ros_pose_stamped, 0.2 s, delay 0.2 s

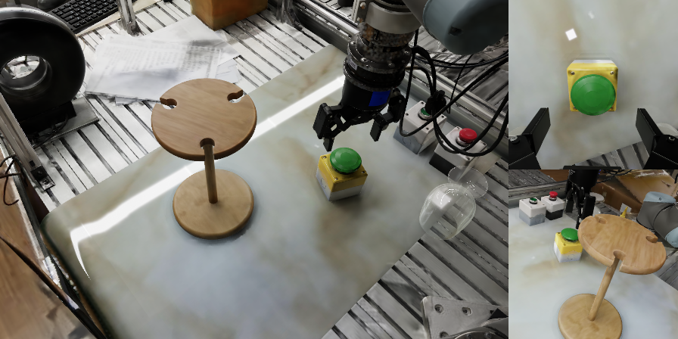R 412 -71 130, 0 0 -100, -41 -91 0, 87. Camera 154 404 718, 44 -41 -80, -66 -75 2
pose: {position: {x: 0.4119, y: -0.0711, z: 0.1301}, orientation: {x: -0.978, y: 0.210, z: -0.001, w: 0.001}}
gripper: {position: 0.0867}

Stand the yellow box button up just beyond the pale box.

pose: {position: {x: 0.4123, y: -0.0705, z: 0.0959}, orientation: {x: -0.978, y: 0.209, z: -0.001, w: 0.000}}
gripper: {position: 0.0872}
